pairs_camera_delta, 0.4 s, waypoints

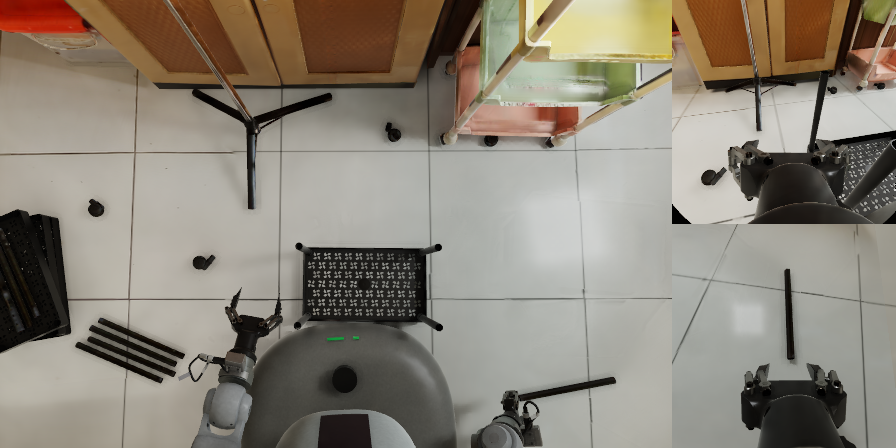R 496 492 1336, 47 1 88, 18 98 -10, 64. L -193 173 1251, 13 -75 65, 99 16 -2, 97. Camera 1492, -2 -10 -99

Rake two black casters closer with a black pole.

R: position x=+25 y=+6 z=+42 rotation rx=+0.3 ry=-0.1 rz=+0.2 grip=-25
